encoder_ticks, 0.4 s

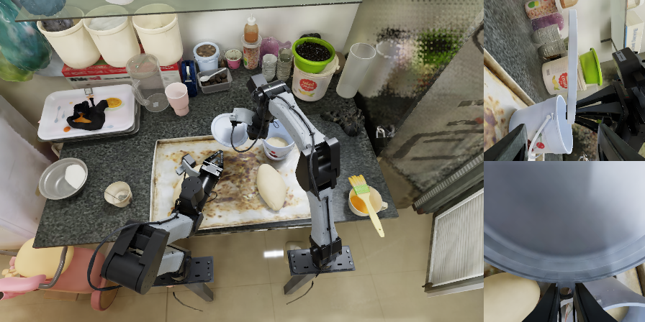R joints 21 121 121 -79 -11 -53, 405 -37 161, 10 25 -96, 97 -25 3, 12. L joints -24 71 11 58 0 -74, 320 85 169, 91 -41 -5, -7 -26 96, 48. Camera -177 33 964, 51 -3 -86, -7 -100 -1
2286,3428,3421,1154,1918,1440,12,1770,2858,2172,2706,2048,1203,48

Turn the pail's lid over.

2286,3428,3421,1155,1918,1440,0,1771,2959,2240,2756,2049,1212,50
